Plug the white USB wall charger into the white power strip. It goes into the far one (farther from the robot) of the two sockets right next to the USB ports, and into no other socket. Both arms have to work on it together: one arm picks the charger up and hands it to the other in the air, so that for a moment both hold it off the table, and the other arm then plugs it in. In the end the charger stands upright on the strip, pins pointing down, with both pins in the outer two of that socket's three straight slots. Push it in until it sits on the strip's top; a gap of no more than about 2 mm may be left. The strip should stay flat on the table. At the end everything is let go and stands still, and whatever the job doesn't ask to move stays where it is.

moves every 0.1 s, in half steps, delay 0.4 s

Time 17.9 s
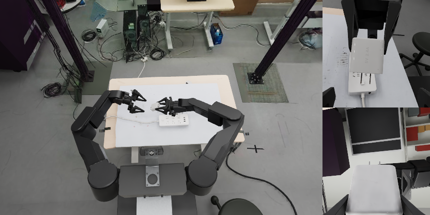C561 R495776403404526513483486403048e596725357 L475773401591538485491484402084e393742352

R585518492476542471490 L491504510
R578520486474544472490 L493502509
R565520481474542472490 L493502509
R560522478474542472490 L493504509
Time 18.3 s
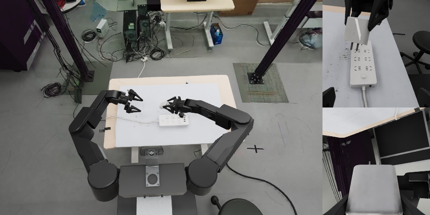C561 R510780408416543532456479413048e604722352 L472774401591539485491484402084e391742351

R551528478474542472490 L492504507
R547530477474542472490 L496502506
R534536476474542472490 Le500488504
R516538476476538473490
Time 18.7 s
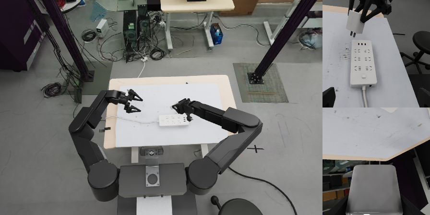C561 R527785409442567547424478439048e609717347 L471774402591539486492483402084e391741351

R499544477478530476490 L497502499
R499550481479530478490
R491552493485522484490
R483558500490514491490 L503502497
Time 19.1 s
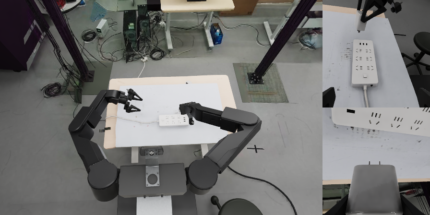C561 R539794407480586547403490478048e605716350 L471774403591539486492483402084e391741351

R491542510497510497490
R496530512
R504516509
R505508507
